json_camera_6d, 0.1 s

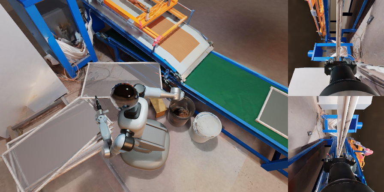R 221 -202 1804, -59 -68 43, -1 -52 -85, 47. L -530 10 1658, -36 -79 49, 0 52 85, 27. Camera 1947, 0 -52 -85
{"right": {"position": [0.221, -0.202, 1.804], "rotation": [-0.804, 0.511, -0.303, -0.011, -0.523, -0.852], "gripper": 0.047}, "left": {"position": [-0.530, 0.010, 1.658], "rotation": [0.932, -0.308, 0.190, 0.000, 0.524, 0.851], "gripper": 0.027}}

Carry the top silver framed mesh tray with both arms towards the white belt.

{"right": {"position": [0.245, -0.195, 1.770], "rotation": [-0.809, 0.505, -0.301, -0.008, -0.521, -0.853], "gripper": 0.048}, "left": {"position": [-0.530, 0.010, 1.658], "rotation": [0.933, -0.307, 0.189, 0.000, 0.524, 0.852], "gripper": 0.000}}
